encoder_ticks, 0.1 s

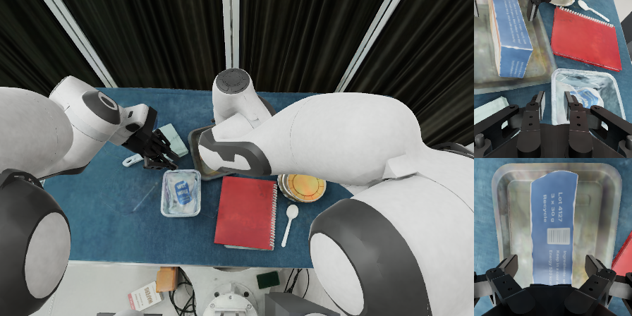R joints 7 28 17 -119 -16 150 61, 557 -6 70, 8 3 -100, -94 -32 -9, 85. L joints -16 20 21 -128 -50 115 78, 468 161 101, -21 -62 -76, -96 -1 28, 26. Camera 178 -24 843, 38 -1 -93, 2 -100 1
2125,2367,2239,694,1864,3754,2746,85,1870,2274,2281,593,1482,3361,2939,26

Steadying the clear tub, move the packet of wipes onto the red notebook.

2121,2359,2244,692,1871,3748,2739,85,1869,2280,2278,592,1476,3367,2943,26
